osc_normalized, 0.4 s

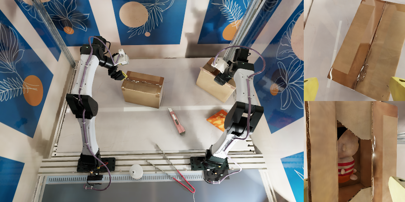R 451 -401 213, 56 2 -83, 66 -62 43, 74. L 454 145 256, 17 -66 -73, -99 -13 -10, 77. Camera -169 -5 998, 50 0 -87, -1 -100 -1

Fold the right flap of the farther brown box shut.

[0.198, -0.181, -0.124, 0.283, 0.202, 0.009, 0.15, 0.001, 0.000, 0.002, 0.000, 0.000, 0.000, -0.68]
